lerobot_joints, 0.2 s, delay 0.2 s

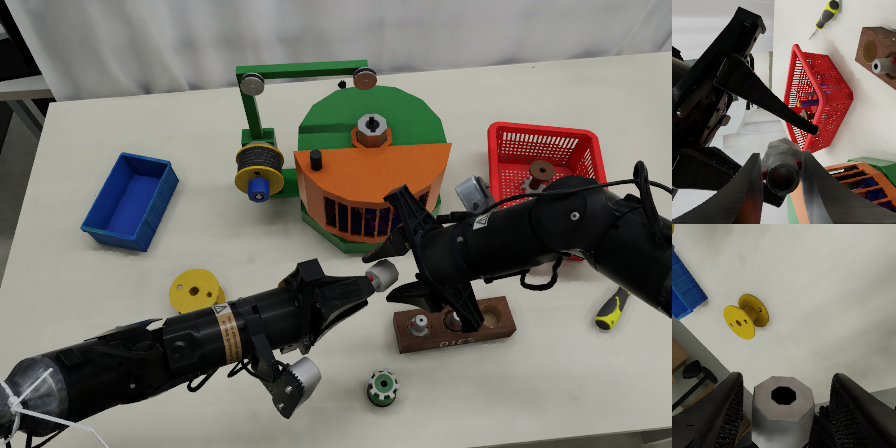R joints 29 81 -52 45 45 48, 231 -41 205, 13 65 -74, -67 -49 -55, 45. L joints -42 78 -25 40 -37 63, 201 -6 218, 39 -88 -26, -11 24 -96, 17. Camera -6 8 716, 51 1 -86, -1 -100 -2
{"right_j1.pos": 29.2, "right_j2.pos": 80.7, "right_j3.pos": -51.5, "right_j4.pos": 45.2, "right_j5.pos": 45.4, "right_j6.pos": 48.4, "right_grip.pos": 45, "left_j1.pos": -42.0, "left_j2.pos": 77.5, "left_j3.pos": -24.7, "left_j4.pos": 39.8, "left_j5.pos": -37.4, "left_j6.pos": 62.7, "left_grip.pos": 17}

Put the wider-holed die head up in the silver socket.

{"right_j1.pos": 29.2, "right_j2.pos": 80.7, "right_j3.pos": -51.5, "right_j4.pos": 45.9, "right_j5.pos": 45.4, "right_j6.pos": 48.1, "right_grip.pos": 45, "left_j1.pos": -42.0, "left_j2.pos": 77.5, "left_j3.pos": -24.7, "left_j4.pos": 39.8, "left_j5.pos": -37.4, "left_j6.pos": 62.7, "left_grip.pos": 4}
